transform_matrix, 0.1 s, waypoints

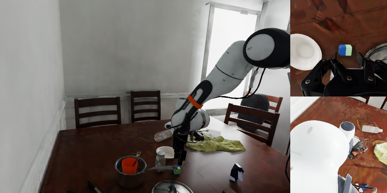R 517 -188 71, 0 0 -100, -71 70 1, 60. Camera 182 570 602, 59 -77 -22, -79 -62 5
matrix: -0.700 -0.715 -0.004 0.517 -0.715 0.700 0.005 -0.188 -0.001 0.006 -1.000 0.071; gripper: 0.060

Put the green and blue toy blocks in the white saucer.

matrix: -0.699 -0.715 -0.005 0.518 -0.715 0.699 -0.002 -0.188 0.005 0.003 -1.000 0.044
